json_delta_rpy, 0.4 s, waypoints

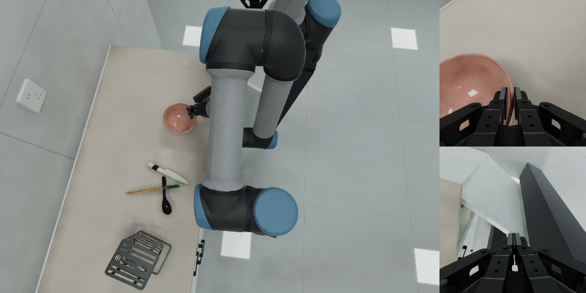R 238 -443 588, -16 33 -93, -88 -48 -1, 1. L 390 -11 438, 72 -12 -68, -41 -87 -27, 9. Camera 134 373 1371, 8 -26 -96, -95 -30 0

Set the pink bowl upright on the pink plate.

{"right": {"grip": 0.00}, "left": {"position": {"x": -21.8, "y": -5.8, "z": 28.7}, "rotation": {"roll": 0.0, "pitch": 0.0, "yaw": 0.4}, "grip": 0.00}}
